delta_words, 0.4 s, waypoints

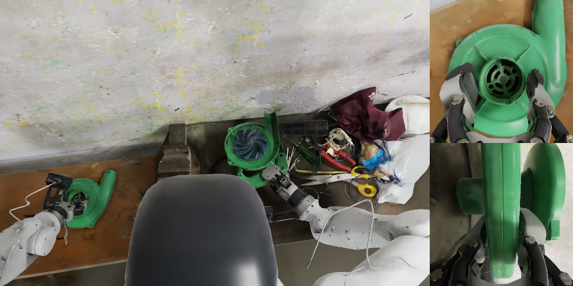R 155 1108 359, -70 10 70, -4 -99 9, 32. L -470 1151 285, 11 77 63, 98 3 -20, 64. Camera 1208, -1 92 39, 100 1 0

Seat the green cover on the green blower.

R left 2 up 2 tipaway 2 ccw 1 tipleft 2 close 32 L down 1 tipaway 0 close 41
